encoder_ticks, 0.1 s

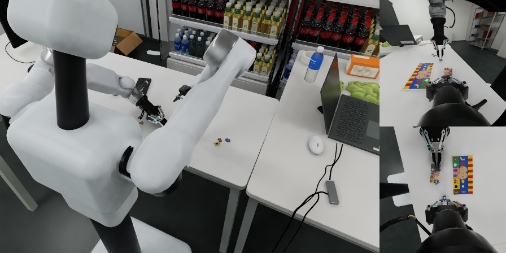R joints 52 82 -126 85 88 -29 -30, 491 -86 28, -1 4 -100, 99 -16 -1, 14. L joints -16 -53 95 -63 -68 -26 53, 486 57 9, -12 -86 -50, -99 14 0, 8. Camera -308 -466 978, 62 32 -71, 46 -89 0
2639,2980,618,3018,3050,1713,1708,14,1871,1442,3124,1328,1279,1751,2651,8

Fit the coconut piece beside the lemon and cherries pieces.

2636,3005,609,2992,2972,1778,1642,12,1871,1442,3124,1328,1279,1751,2651,8
